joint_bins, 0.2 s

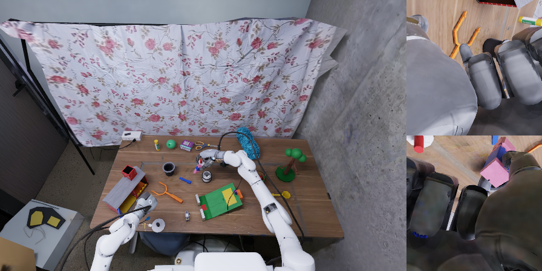R joints -12 -14 -35 -71 -30 13 49, 620 82 177, -23 34 -91, -93 -37 9, 19, tips -55 -154 228, -54 -181 228, -26 -143 131, -7 -150 124, 12 -154 121. L joints 99 40 -41 -140 72 -39 -28, 378 367 169, 33 49 -80, 90 -43 11, 48, tips -58 136 228, -58 195 228, -20 146 129, -1 149 124, 18 153 119. Camera -65 66 1251, 66 -1 -75, 0 -100 0

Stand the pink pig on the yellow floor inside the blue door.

119 134 137 125 138 115 127 0 128 128 128 128 128 128 128 128 128 128 128 128 128 128 128 125 109 143 128 150 141 155 138 128 128 128 128 128 128 128 128 128 128 128 128 128 128 128
